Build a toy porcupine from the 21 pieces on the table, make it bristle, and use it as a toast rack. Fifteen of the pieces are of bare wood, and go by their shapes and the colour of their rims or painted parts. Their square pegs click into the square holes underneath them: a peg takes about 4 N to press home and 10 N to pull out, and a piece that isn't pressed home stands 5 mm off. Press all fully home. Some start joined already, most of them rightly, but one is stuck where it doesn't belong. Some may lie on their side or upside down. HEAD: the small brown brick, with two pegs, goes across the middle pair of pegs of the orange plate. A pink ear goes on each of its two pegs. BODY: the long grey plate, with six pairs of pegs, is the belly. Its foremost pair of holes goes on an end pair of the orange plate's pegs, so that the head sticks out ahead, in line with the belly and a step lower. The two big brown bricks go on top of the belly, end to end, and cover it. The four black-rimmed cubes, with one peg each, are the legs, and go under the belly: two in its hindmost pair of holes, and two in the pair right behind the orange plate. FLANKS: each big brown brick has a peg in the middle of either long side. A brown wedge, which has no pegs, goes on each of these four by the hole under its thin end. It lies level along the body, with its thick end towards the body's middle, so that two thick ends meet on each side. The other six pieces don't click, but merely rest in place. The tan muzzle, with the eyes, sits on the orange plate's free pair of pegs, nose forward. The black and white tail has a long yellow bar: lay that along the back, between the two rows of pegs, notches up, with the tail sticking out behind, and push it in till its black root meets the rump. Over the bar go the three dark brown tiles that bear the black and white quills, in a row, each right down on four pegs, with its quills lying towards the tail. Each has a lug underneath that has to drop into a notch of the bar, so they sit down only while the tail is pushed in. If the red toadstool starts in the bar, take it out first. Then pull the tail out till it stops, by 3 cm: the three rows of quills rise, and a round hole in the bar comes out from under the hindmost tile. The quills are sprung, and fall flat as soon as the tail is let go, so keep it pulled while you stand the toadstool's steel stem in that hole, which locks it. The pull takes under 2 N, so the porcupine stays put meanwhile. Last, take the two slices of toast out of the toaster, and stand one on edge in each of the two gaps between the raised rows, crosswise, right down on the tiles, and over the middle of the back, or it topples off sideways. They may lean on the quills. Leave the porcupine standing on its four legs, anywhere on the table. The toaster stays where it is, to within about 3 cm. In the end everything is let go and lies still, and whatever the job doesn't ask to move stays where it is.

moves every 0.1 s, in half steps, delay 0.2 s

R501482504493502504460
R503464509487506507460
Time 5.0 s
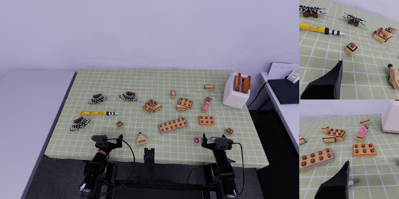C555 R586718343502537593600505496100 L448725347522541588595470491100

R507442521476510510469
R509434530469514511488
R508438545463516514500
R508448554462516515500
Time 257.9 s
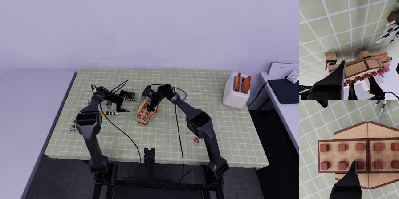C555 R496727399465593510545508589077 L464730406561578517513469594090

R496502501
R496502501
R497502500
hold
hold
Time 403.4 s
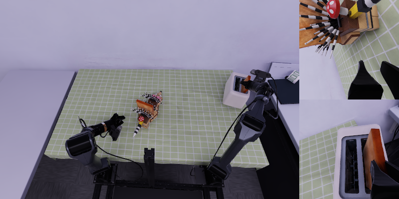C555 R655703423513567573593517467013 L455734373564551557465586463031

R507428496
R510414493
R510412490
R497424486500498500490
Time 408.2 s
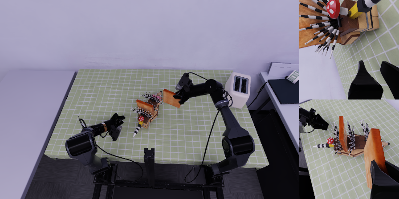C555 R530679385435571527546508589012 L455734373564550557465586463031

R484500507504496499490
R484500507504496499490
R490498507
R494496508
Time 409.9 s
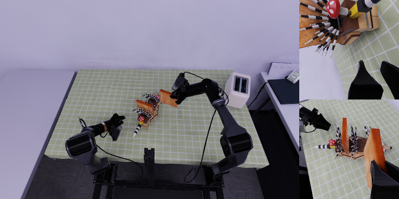C555 R526679386435571526542506590012 L455734373564550557465586463031

R459514512
R453518518
R450520523
R450518526
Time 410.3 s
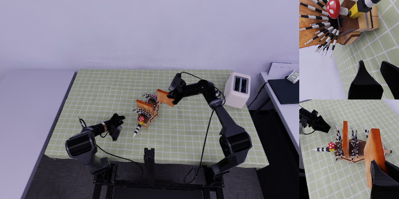C555 R521680387434570527541503591012 L455734373564550557465586463031

R450516526
R452518525
R452520525
R453524523
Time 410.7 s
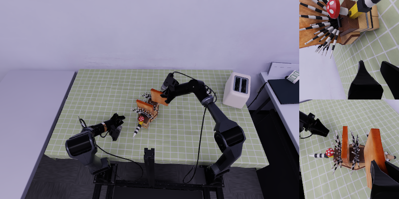C555 R512684391435571527542504591012 L455734373564550557465586463031

R454528525
R459532521
R462536518
R476524512
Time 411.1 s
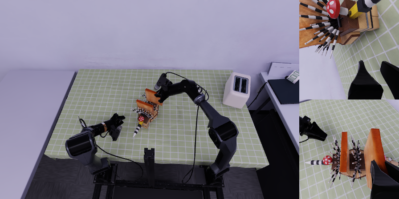C555 R504689395435571527542504591012 L455734373564550557465586463031

R483524508
R489524505497502503490
R491528503
R493528498
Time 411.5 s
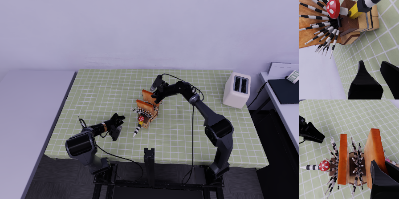C555 R500694397435571528542503591012 L455734373564550557465586463031

R494526494
R494522494
R496518493
R497518494
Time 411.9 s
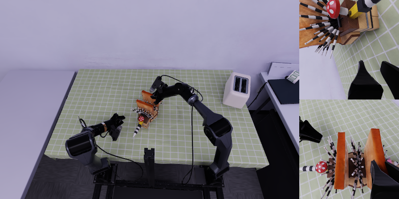C555 R499698398435571528542504590012 L455734373564550557465586463031

R497520494
R497518494
R497518494
R497514494
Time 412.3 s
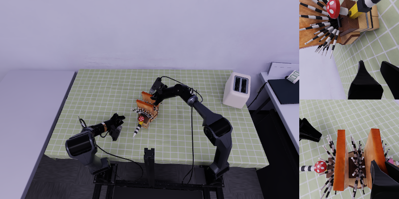C555 R499700398435571528542504590012 L455734373564550557465586463031

R499510493
R499508493
R499508493
R499508493
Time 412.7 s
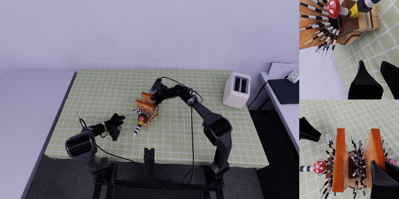C555 R499701398435570528542503590012 L455734373564550557465586463031

R499508493
R500506494
R500506494
R500504494
R500504494
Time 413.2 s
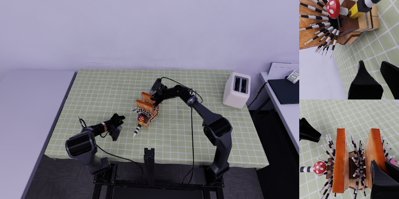C555 R499701398434570528543504590012 L455734373564550557465586463031

R501504496
R501504496
R501502496
R501502496
R501502496
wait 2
R501502499500500500515
R500502500500500500515
R500500500500500500512
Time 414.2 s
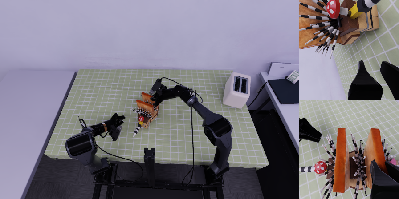C555 R499702397434570527543505590014 L455734373564550557465586463031

R497490506
R497490508
R498490507
R498490507
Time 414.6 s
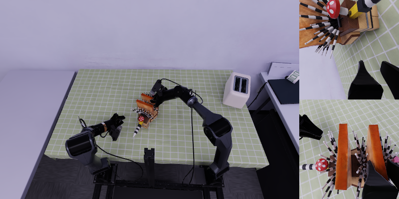C555 R499703396435571526542506590026 L455734373564550557465586463031

R507480504
R517472503
R534456492
R548442481499502501500
R550448474487512507500
R544464468476520512500
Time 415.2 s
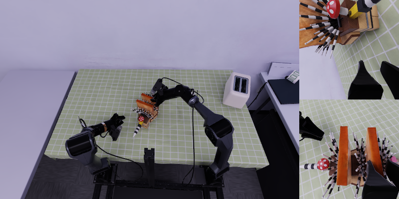C555 R502698395434570526542506591026 L455734373564550557465586463031

R536486465466526516500
R529500464459528518500
R525508465457530519500
R522510465459530521500
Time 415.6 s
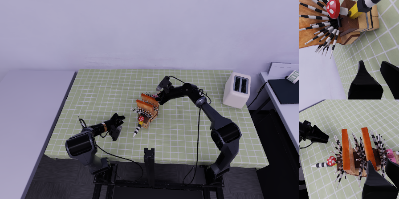C555 R507692392432569525550519584026 L455734373564550557465586463031

R520512466460530519500
R519512468460528519500
R519514471462528521500
R519516471462530521500
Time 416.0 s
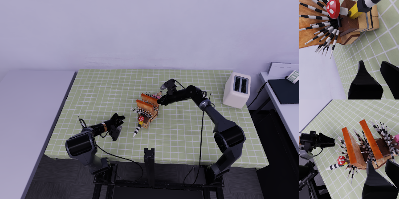C555 R511694387429567522560541569026 L455734373564550557465586463031

R516518471462530521500
R515518472462530521500
R514518475462530521500
R516518476463532519500
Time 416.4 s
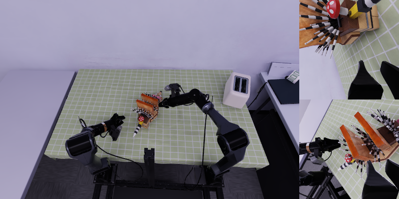C555 R514698382425563519564563545026 L455734373564550557465586463031

R517520478463532519500
R516520479463532519500
R516522479463532519500
R514524478463532519500
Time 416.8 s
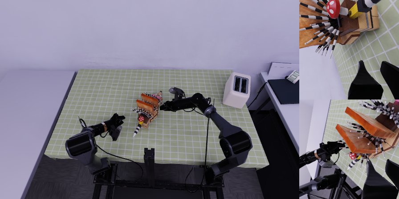C555 R516701378422559519562576520026 L455734373564550557465586463031

R514524478463532519500
R514526478463532519500
R513526479463532519500
R513528479463532519500
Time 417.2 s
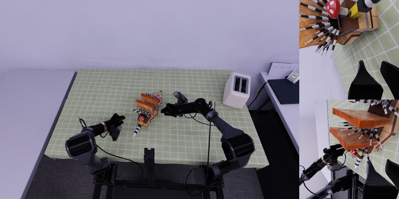C555 R518705374419556520556583497026 L455734373564550557465586463031

R513528479462532521500
R513530479463530519500
R513530479466530519500
R512528480469526517500
